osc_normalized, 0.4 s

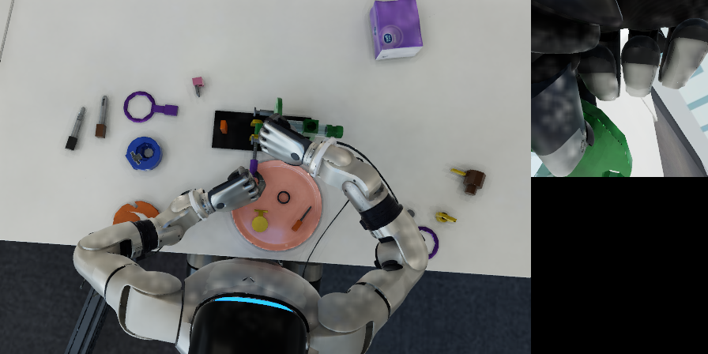R 325 -8 130, 73 9 -67, 5 -100 -7, 9, tips -9 -87 121, -11 -108 121, -1 -82 78, 13 -84 73, 29 -88 66. L 240 33 30, 58 -35 -74, 7 -88 47, 15, tips 22 77 131, 19 104 130, 20 80 83, 32 82 74, 44 86 63. Camera 132 -11 899, 12 2 -99, 13 -99 0

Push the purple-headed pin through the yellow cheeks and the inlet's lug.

[0.000, 0.000, 0.000, 0.000, 0.000, 0.000, 1.00, 0.000, 0.000, 0.000, 0.000, 0.000, 0.000, 0.000, 0.000, 0.000, 0.000, 0.000, 0.000, 0.000, 0.000, 0.000, 0.005, 0.016, 0.002, -0.002, 0.000, -0.001, 1.00, 0.000, 0.000, 0.000, 0.000, 0.000, 0.000, 0.000, 0.000, 0.000, 0.000, 0.000, 0.000, 0.000, 0.000, 0.000]
